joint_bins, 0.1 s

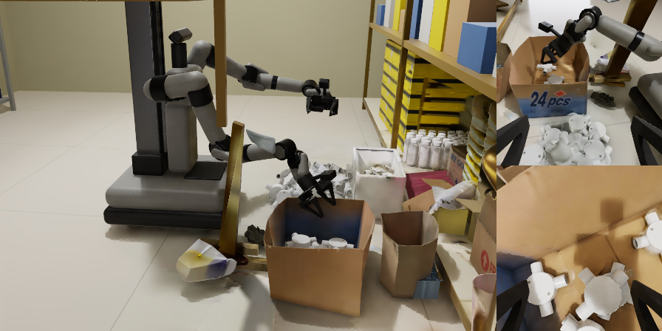R joints -8 -16 31 -104 -15 64 -5, 564 -359 211, 63 -26 -73, -48 -87 -12, 88. L joints -53 31 -35 -55 42 -7 -97, 538 105 426, -22 -94 -27, -97 22 4, 88. Camera 462 -1811 885, -11 93 -34, 99 11 0

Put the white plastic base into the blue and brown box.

done
